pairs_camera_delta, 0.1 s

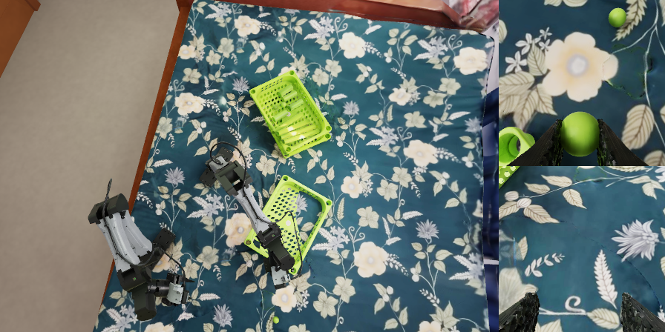R -224 466 1020, 76 30 58, -14 94 -30, 55. L 121 446 1082, 17 87 47, -98 21 -3, 24. Camera 1265, 0 -29 -96

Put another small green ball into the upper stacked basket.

R: position x=+0 y=+0 z=+0 rotation rx=+0.0 ry=-0.1 rz=+0.0 grip=+1 | L: position x=+5 y=-58 z=-9 rotation rx=+2.5 ry=-2.4 rz=-7.1 grip=-4
